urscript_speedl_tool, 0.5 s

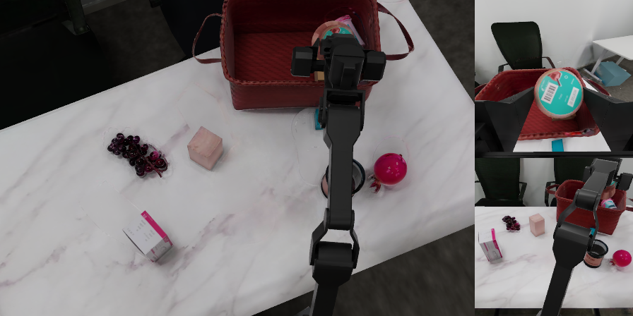R 210 1168 620, 7 45 89, 100 -1 -7, 70. Camera 1453, 0 95 30, 100 0 0

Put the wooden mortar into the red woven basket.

speedl(in_tool([-0.124, 0.012, 0.069, 0.02, -0.34, -0.01]), a=5)
rq_move(169)
